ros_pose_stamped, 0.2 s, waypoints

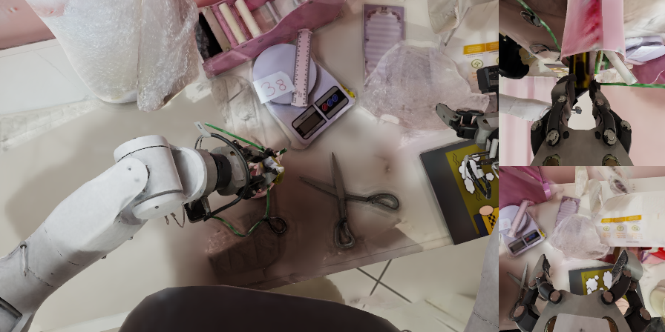R 556 -349 165, 77 22 -60, 27 -96 1, 120. L 400 -4 139, 31 -62 -72, 89 46 -2, 22. Camera 188 -3 1013, 23 3 -97, 12 -99 0
right_pose: {position: {x: 0.5560, y: -0.3488, z: 0.1649}, orientation: {x: -0.884, y: -0.126, z: -0.446, w: 0.058}}
right_gripper: {position: 0.1202}
left_pose: {position: {x: 0.4004, y: -0.0038, z: 0.1392}, orientation: {x: 0.480, y: 0.793, z: -0.202, w: 0.317}}
left_gripper: {position: 0.0218}

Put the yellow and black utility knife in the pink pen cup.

left_pose: {position: {x: 0.4005, y: -0.0038, z: 0.1343}, orientation: {x: 0.484, y: 0.792, z: -0.200, w: 0.314}}
left_gripper: {position: 0.0000}
